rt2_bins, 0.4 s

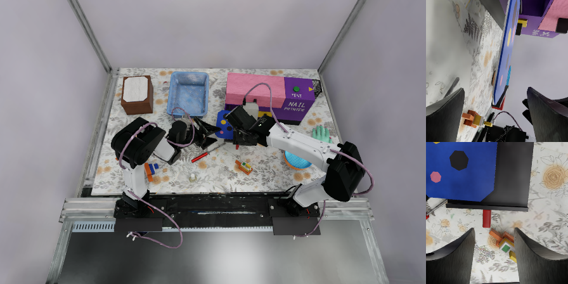R 251 -100 133, 58 -1 -82, -4 -100 -2, 43. L 308 7 76, 58 -78 -26, 16 -20 97, 73. Camera -193 41 940, 47 -2 -88, -1 -100 2

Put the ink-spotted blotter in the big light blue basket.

0 117 135 104 123 121 127 139 131 124 126 128 128 128 55
